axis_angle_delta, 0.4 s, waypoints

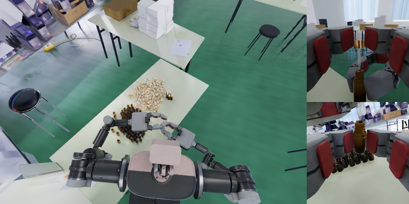R 404 -4 127, 46 89 1, 86 -44 -26, 23. L 407 -38 217, 13 -99 4, -99 -14 -5, 16. Camera -89 38 1300, 51 3 -86, 8 -100 1

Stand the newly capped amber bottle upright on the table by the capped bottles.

right position: 0.1 -0.2 -0.2; rotation: -0.95 0.21 -0.25 0.3; gripper: 2.3
left position: -0.1 1.0 -2.0; rotation: 0.50 -0.76 0.41 0.5; gripper: 1.6
